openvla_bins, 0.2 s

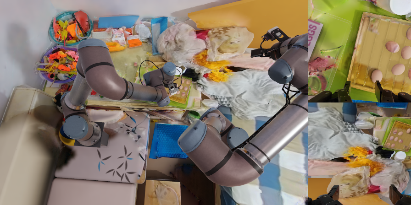R 513 -226 828, -2 -13 99, -100 -5 -2, 88. L 86 -93 1264, -1 33 94, 100 6 -1, 46. Camera 1295, 1 -34 -94

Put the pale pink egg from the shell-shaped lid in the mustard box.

128 128 128 128 128 128 255 108 115 138 132 124 120 136
